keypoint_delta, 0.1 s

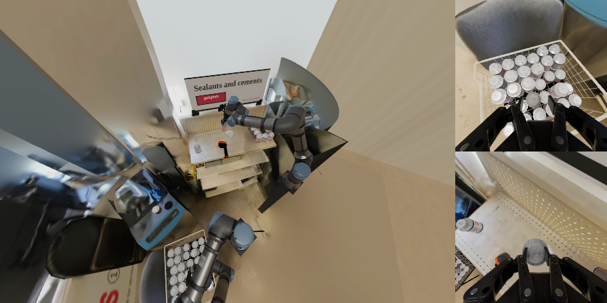R -34 869 983, -28 94 19, 58 0 82, 41. L -287 1484 -210, -47 88 1, 0 -1 100, 60. Camera 1072, 0 81 58, 100 0 0

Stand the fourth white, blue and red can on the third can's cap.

R407483431508500503483500483
